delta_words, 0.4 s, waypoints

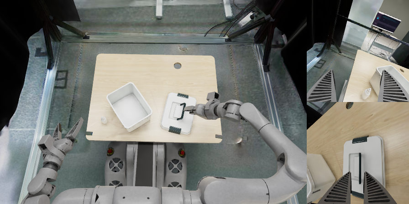R 205 1190 433, -43 85 30, 84 50 -21, 32. L -397 1067 325, 6 43 90, 93 -36 11, 119. Camera 1308, 1 93 38, 100 -1 0

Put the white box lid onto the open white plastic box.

R right 6 down 5 away 2 tipaway 1 open 1 L right 0 tipaway 0
